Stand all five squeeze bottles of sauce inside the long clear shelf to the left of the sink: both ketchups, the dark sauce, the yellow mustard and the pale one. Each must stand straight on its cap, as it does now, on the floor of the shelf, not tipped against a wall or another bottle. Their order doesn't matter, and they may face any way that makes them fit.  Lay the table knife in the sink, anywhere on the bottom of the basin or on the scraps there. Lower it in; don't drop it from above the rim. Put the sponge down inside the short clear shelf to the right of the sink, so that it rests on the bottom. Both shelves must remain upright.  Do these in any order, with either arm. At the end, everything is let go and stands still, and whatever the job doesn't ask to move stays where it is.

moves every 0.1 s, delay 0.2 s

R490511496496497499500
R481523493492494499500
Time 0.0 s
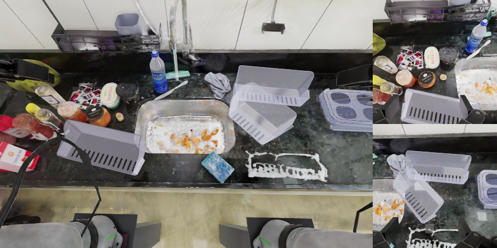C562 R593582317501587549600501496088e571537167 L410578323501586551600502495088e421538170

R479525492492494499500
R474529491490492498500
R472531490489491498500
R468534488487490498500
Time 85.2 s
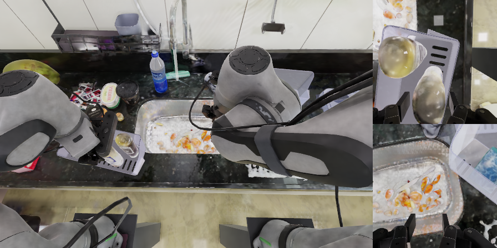C562 R528642328504598521598500480044e569508231 L426645300499600501495501400062e383524202

hold
hold
L497483501500499500500
L495468501
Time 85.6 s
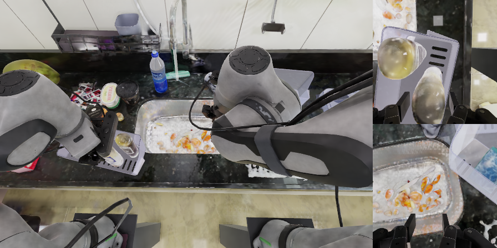C562 R528642328504598521598500480044e569508231 L426645300500600500495500400062e383524202

L483463505500497500500
L472464508501495499500
L465471508501494498500
L457481507501494498500
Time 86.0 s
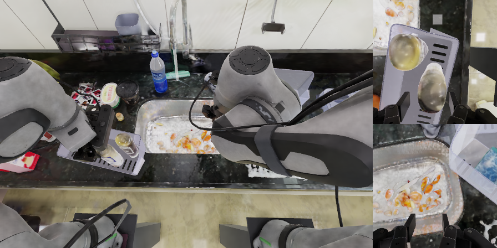C562 R528642328504598521598500480044e569508231 L425640301498600499498499400062e383525201

L453490507501494498500
L450496508501495499500
L447499509500495500500
L444501510500495501500e502498501
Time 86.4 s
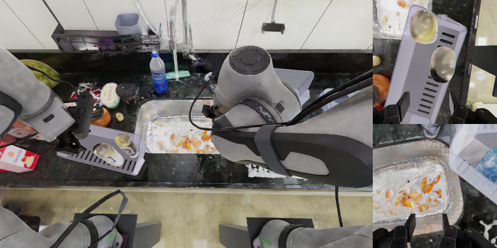C562 R528642328504598521598500480044e569508231 L414632305500600500508500400062e383527195

L442502511500496502500e502495506
L442503512500496503500
L442502512500496503500
L442502512500495503500
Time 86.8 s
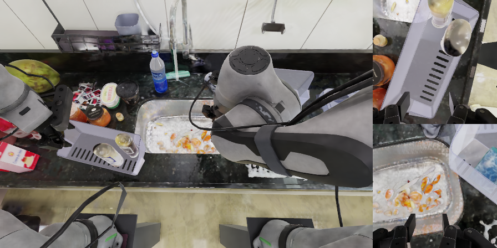C562 R528642328504598521598500480044e569508231 L400632309502600500516500401062e384527195

L441503513500495503500
L441503514501496503500
L441504514501496503500
L441504514501496503500
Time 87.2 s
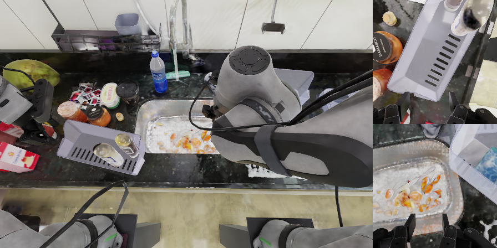C562 R528642328504598521598500480044e569508231 L386632312502600499524499403062e384524199

L442503514500496503500
L443503514500496503500
L444503515500496502500
L445503515500496502500
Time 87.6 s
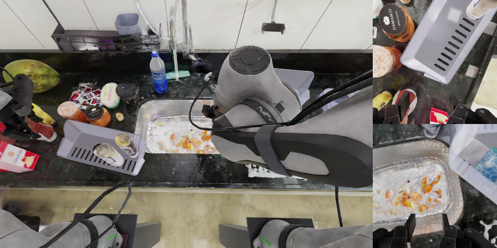C562 R528642328504598521598500480044e569508231 L371632316501600500531499405062e385521205

L446503514500495501500
L446502514500495501500
L446502513500495501500
L446502513500495501500
